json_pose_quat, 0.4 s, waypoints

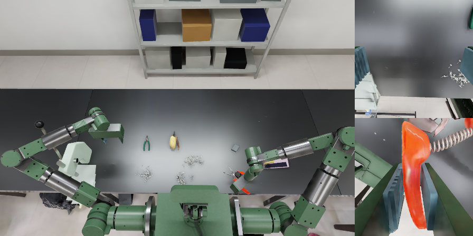R 190 -264 76, 0 1 -100, 61 -79 0, 16. L 391 420 182, 0 1 -100, 4 -100 -1, 86. Camera -89 38 1206, 52 3 -85, 2 -100 -2
{"right": {"position": [0.190, -0.264, 0.076], "rotation": [0.003, -0.947, -0.322, -0.003], "gripper": 0.016}, "left": {"position": [0.391, 0.420, 0.182], "rotation": [0.003, -1.000, -0.018, 0.000], "gripper": 0.086}}

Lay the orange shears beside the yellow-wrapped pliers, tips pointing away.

{"right": {"position": [0.312, -0.176, 0.081], "rotation": [0.001, -0.982, -0.188, -0.004], "gripper": 0.000}, "left": {"position": [0.391, 0.421, 0.182]}}
